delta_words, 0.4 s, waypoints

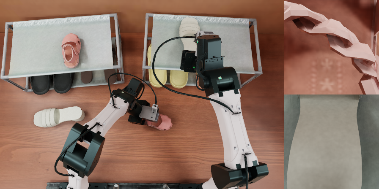R 193 682 340, 3 76 65, 100 0 -6, 72. L 24 933 159, 52 83 -21, -28 -7 -96, 53. Camera 969, 0 96 28, 100 0 0

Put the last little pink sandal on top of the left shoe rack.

R right 0 tipaway 0 open 1 L right 6 up 27 away 10 tipaway 4 tipright 2 close 13
